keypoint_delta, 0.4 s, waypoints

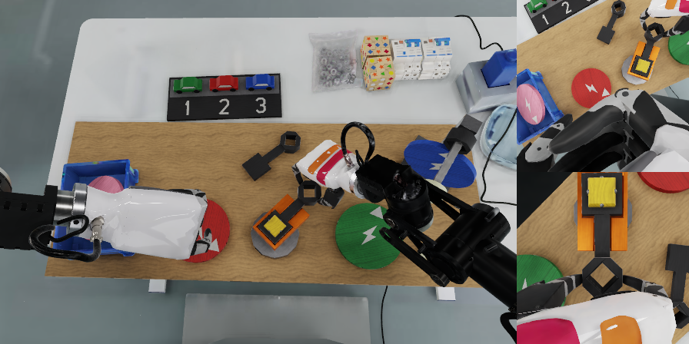R 68 776 245, -19 96 -19, -69 1 72, 43, tips -26 113 190, -27 174 197, -32 130 140, -50 131 138, -69 135 136. L -125 566 137, 10 94 33, 89 6 -44, 63, tips 26 108 192, 27 185 198, 33 132 139, 50 134 137, 68 137 135. Camera 875, -4 94 35, 100 4 0

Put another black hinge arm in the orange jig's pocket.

R500504500515499486486500516t500496501i500504501r500500500 L500500500506500497494499503t500500500i500500500
